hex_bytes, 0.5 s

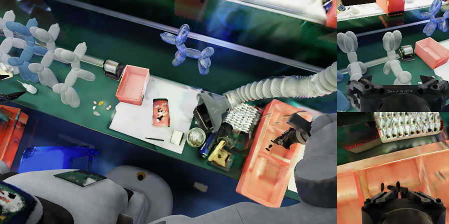R 481 907 177, -8 99 7, 63 0 78, 6. L -576 691 359, 52 60 61, 76 2 -65, 102. Camera 966, 0 94 33, 100 0 0

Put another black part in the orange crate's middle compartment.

7F580689D800800800FB9800800800800800800000
